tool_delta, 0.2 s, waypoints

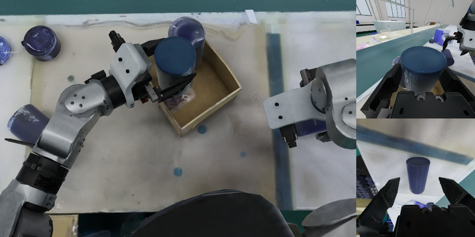R 231 623 156, 16 99 7, -22 -3 97, 81. L 3 568 228, 85 17 51, 52 -3 -86, 63. Camera 717, 0 97 23, 100 0 0

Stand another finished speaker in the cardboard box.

R500500500500500500501 L483500502499499500485
